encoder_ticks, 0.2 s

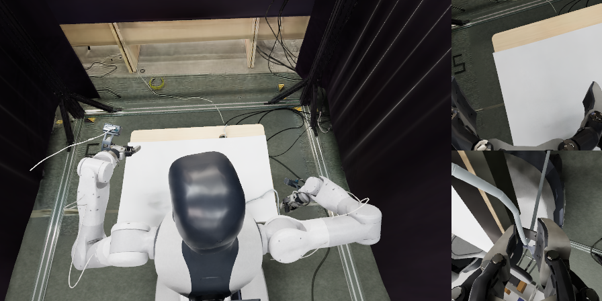R joints 43 -6 -90 -97 31 -5 51, 234 -366 -20, -7 50 -86, -15 -86 -49, 20. L joints 91 -49 -111 -125 36 -4 -74, 460 361 305, 80 -17 -58, -24 -97 -4, 126. Camera -166 -39 1319, 49 -3 -87, -5 -100 1
2542,1979,1028,944,2404,1994,2625,20,3081,1486,786,630,2462,2007,1206,126

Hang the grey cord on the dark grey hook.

2730,1910,824,937,2469,1946,2611,22,3081,1486,786,630,2462,2007,1206,126
